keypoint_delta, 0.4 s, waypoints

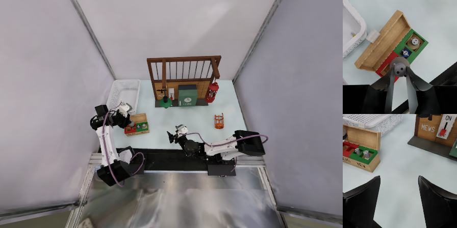R -9 769 330, -55 2 84, 84 2 55, 62. L -297 753 392, 45 67 59, 77 5 -64, 19. Camera 961, -2 86 50, 100 2 0

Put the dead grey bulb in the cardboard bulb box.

R500500500496500498504500502 L457529499473499523500503494
